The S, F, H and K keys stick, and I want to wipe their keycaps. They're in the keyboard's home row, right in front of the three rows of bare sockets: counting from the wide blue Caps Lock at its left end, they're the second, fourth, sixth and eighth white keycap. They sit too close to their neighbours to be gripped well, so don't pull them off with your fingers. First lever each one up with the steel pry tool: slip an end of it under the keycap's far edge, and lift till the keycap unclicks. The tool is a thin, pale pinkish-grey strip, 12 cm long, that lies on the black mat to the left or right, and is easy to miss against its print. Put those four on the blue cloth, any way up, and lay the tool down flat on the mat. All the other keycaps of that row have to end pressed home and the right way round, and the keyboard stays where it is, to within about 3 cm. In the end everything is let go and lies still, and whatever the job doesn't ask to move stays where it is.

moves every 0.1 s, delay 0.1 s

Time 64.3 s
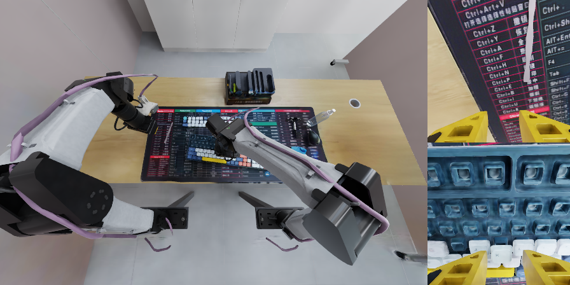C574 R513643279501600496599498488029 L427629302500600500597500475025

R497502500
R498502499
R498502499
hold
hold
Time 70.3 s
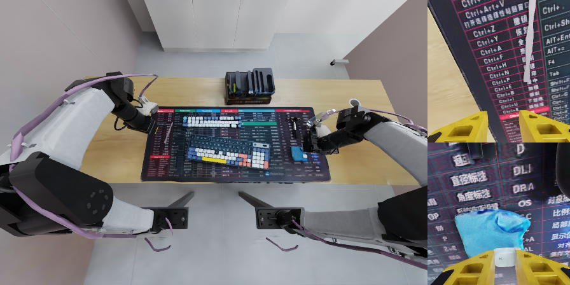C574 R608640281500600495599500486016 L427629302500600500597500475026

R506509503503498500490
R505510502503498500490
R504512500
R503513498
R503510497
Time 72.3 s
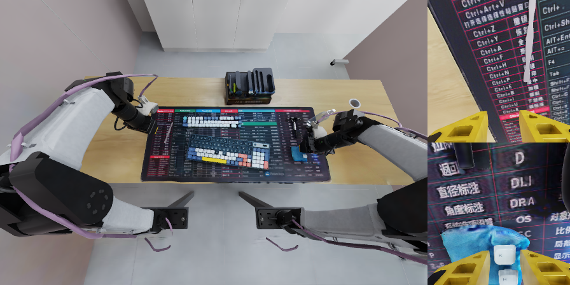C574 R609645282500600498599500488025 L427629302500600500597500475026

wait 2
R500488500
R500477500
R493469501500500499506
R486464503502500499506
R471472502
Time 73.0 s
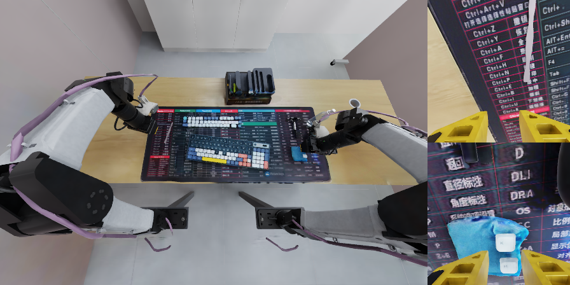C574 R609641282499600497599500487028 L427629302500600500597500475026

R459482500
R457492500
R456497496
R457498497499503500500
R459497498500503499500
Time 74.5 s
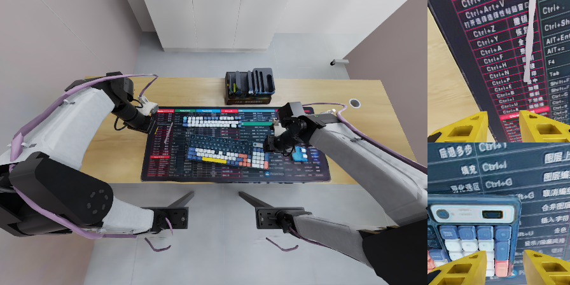C574 R559636281501600497600499490030 L427629302500600500597500475026

R459496502501504500500
R460496503501503499500
R458498503501503499500
R458499502500503499500
R461500502500503499500
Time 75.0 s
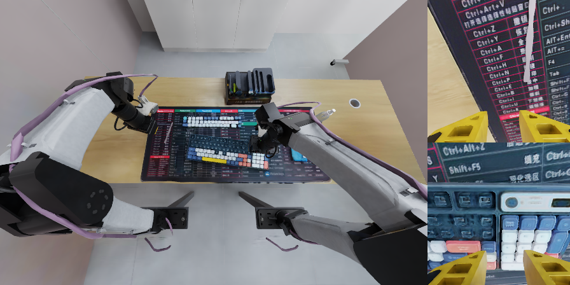C574 R543635281501600498599499490030 L427629302500600500597500475026

R460499502500503499500
R458499502500503499500
R460499501500503499500
R459499501500503499500
R458500500500503498500
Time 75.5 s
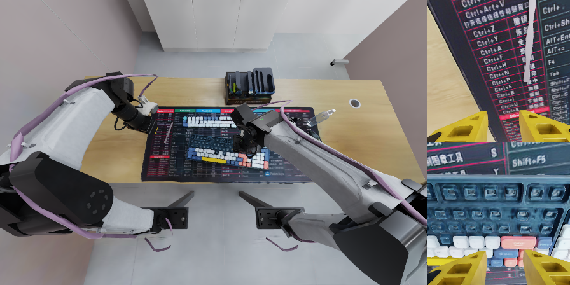C574 R528635281500600498599499490030 L427629302500600500597500475026

R460500500500503498500
R459500500500502498500
R460500499500503498500
R462500500500503498500
R462501498
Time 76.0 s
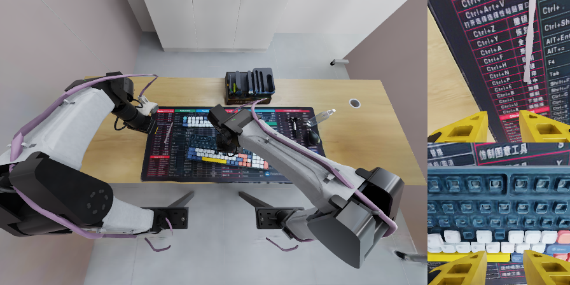C574 R512635282500600498599500489030 L427629302500600500597500475026

R463501497
R463501497
R466502497
R475503497
R485510497
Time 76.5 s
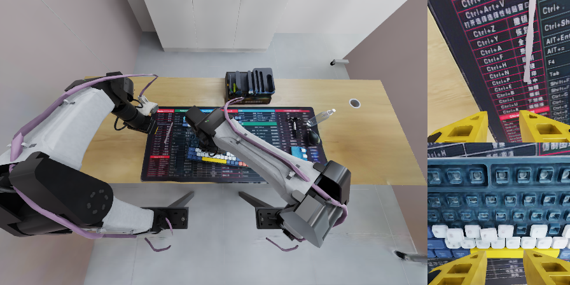C574 R497634282500600498599500488030 L427629302500600500597500475026

R492514497
R495517498
R494517498
R494516499
R495517498
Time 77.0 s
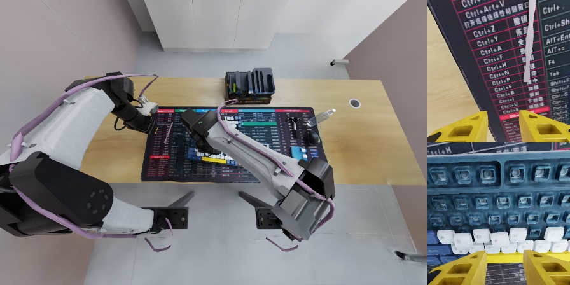C574 R494637282501600497599499486030 L427629302500600500597500475026

R496517498
R497517497
R497517497
R497514498
R496512498
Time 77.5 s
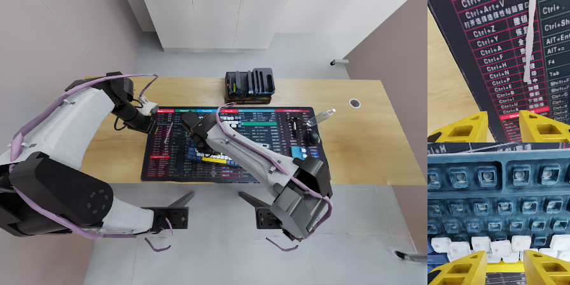C574 R494641282501600497599499486030 L427629302500600500597500475026

R497510498
R497509497
R498509497
R498509497
R499508497
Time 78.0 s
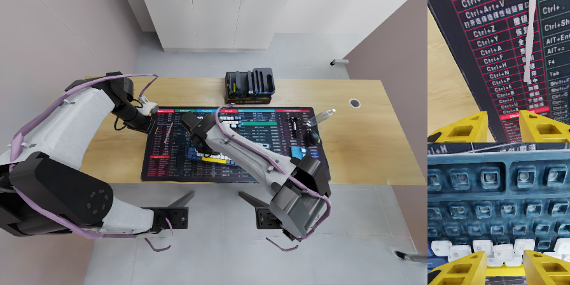C574 R493642282501600498599499486030 L427629302500600500597500475026

R500505499
hold
R501499502
hold
hold
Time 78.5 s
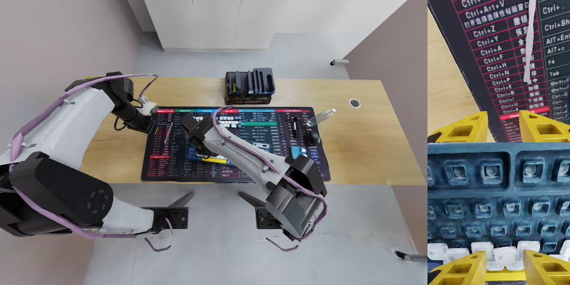C574 R493643281502600497599498487030 L427629302500600500597500475026

R500499501501500500479
R500499501501500500479
R501499501500500500489
R500499501500500500493
R500499501500500500493
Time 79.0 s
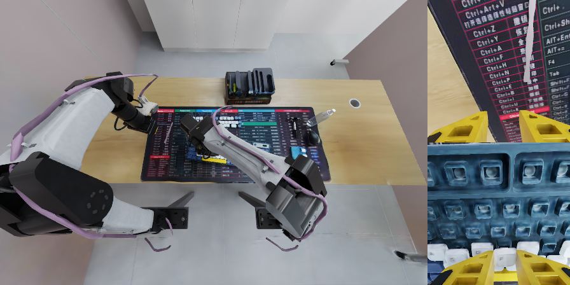C574 R493644281502600498599497487017 L427629302500600500597500475026

R500499501500500500493
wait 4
R500488501
R500477501
R510474500
R522475497
R537481494
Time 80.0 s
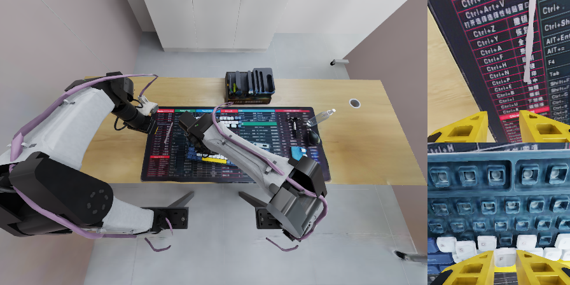C574 R493640281503600498599497487017 L427629302500600500597500475026

R547483496
R544486499
R540489501502497503490
R537491501503496504490
R535492500503496504490
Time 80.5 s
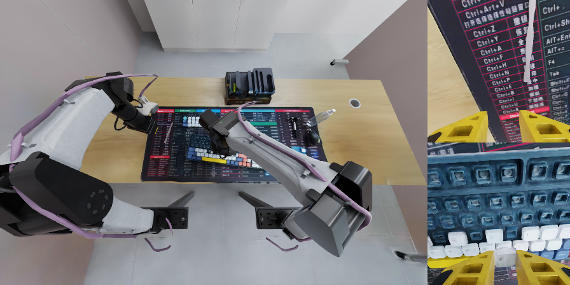C574 R511638279505600495599494484017 L427629302500600500597500475026

R537491501503497504490
R538492502504496504490
R536493502503496504490
R537493501503496504490
R537493501503496504490
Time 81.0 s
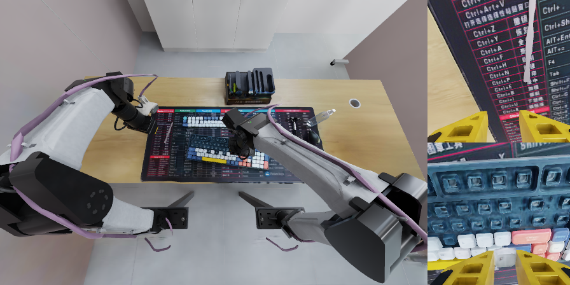C574 R529637279504600495599495484017 L427629302500600500597500475026

R536494499503496503490
R537494499503496503490
R538495500503495503490
R537495500503495503490
R538495499503495503490
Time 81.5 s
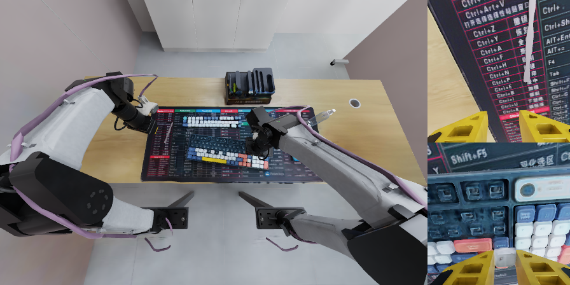C574 R544637278504600495599496483017 L427629302500600500597500475026

R538495499503495503490
R536496498503495502490
R537496499503495502490
R538497498503494502490
R537496498503495502490
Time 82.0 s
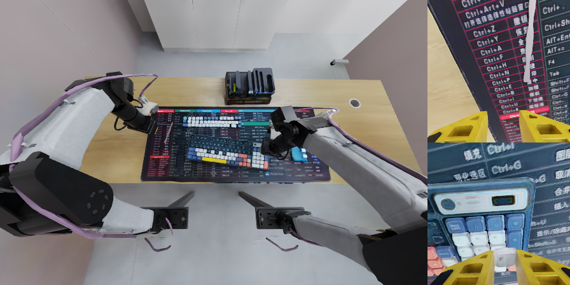C574 R561637278503600495598496483017 L427629302500600500597500475026

R538496498503495502490
R538496498503494502490
R535497498503494502490
R536497498503494502490
R537497498503494502490
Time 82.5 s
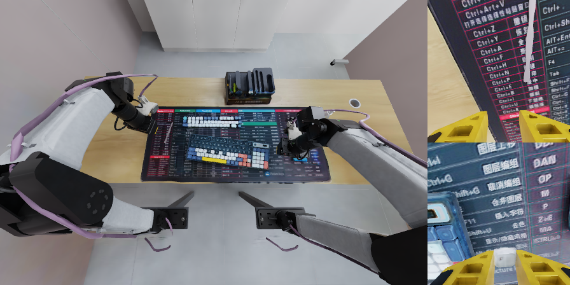C574 R578637277502600495598497482017 L427629302500600500597500475026

R536498498503494502490
R535498500503494502490
R533498502503494502490
R523498505503494502490
R519502505503494502490
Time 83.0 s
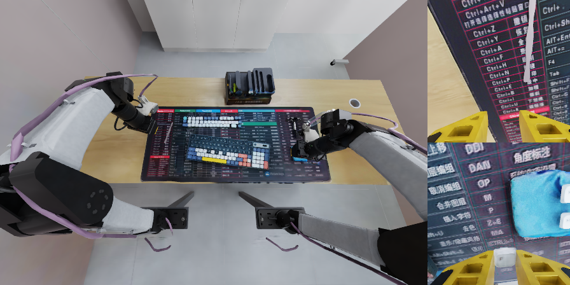C574 R595637275501600495598498483017 L427629302500600500597500475026

R516505505503495501490
R517507505503496501490
R513504505504497501490
R507505506504497501490
R502506506504497501490
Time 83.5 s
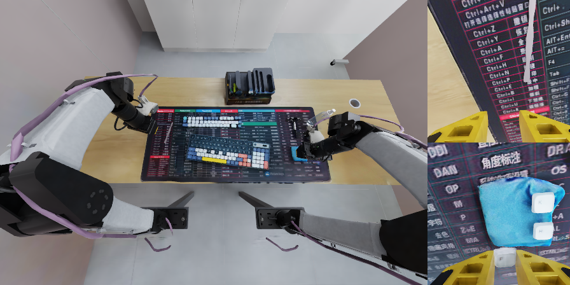C574 R600640275501600495599498485017 L427629302500600500597500475026

R500509505503498502490
R499510503502498502490
R498511500502498502490
R498512499502499502490
R498511499502499502490
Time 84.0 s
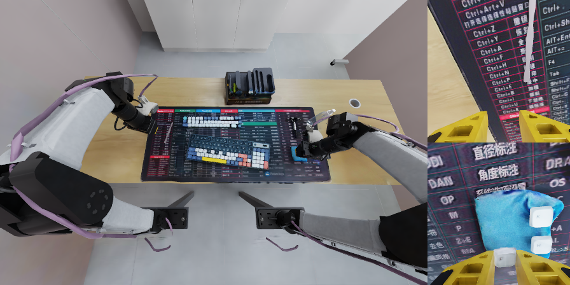C574 R601642277502600497599498486017 L427629302500600500597500475026

R498508500502499502490
R498505500502499502490
R498503500501499502490
R498503499501499503490
R497503499501499503490
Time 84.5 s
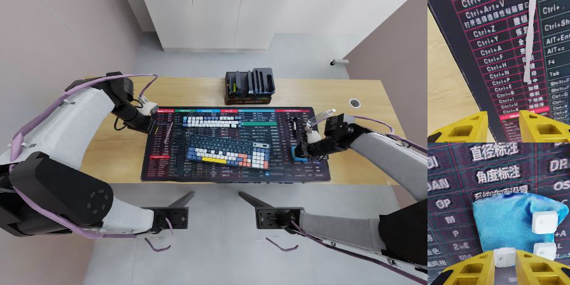C574 R601644277502600497599498487016 L427629302500600500597500475026

R498502499
R497501500
R497500501
R498500501
hold
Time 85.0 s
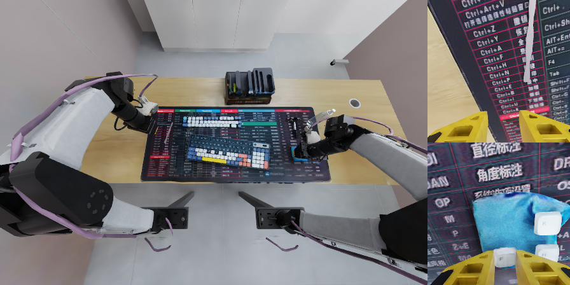C574 R601645276501600498599499487016 L427629302500600500597500475026

hold
hold
hold
R500499500500500499514
R500499500500500499508
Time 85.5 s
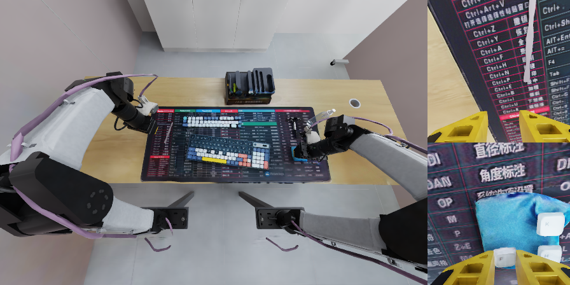C574 R600645277500600498599500487017 L427629302500600500597500475026

R500499500500500499505
hold
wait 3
R501488500
R501476500
R492469500500500500506
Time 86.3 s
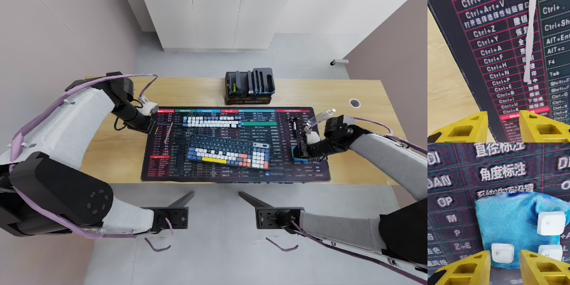C574 R600645276500600497599500487024 L427629302500600500597500475026

R484465503501500500506
R469474503
R459485501
R458492500
R458496499499504501500
